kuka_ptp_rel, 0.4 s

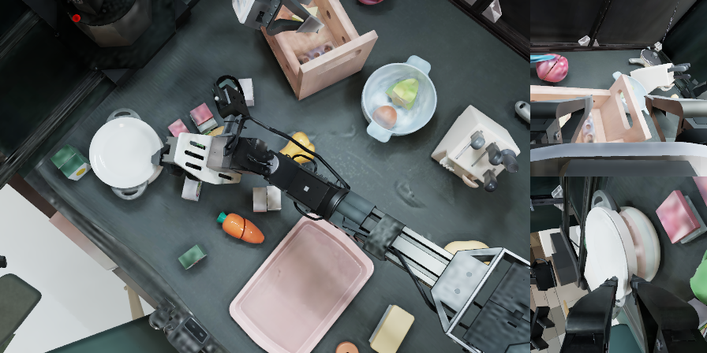R joints 3 49 -22 78 22 0, -136 224 62, -43 75 -51, 25 -44 -86, 12. L joints 23 -29 69 -33 -19 -6, 162 177 162, 50 -76 -41, -57 -65 51, 63. Camera -107 17 731, 9 9 -99, 66 -75 -1

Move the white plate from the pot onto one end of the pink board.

R: PTP_REL {A1 -0.10, A2 0.57, A3 -0.16, A4 0.90, A5 0.12, A6 -1.04}
R: GRIP(9.7)
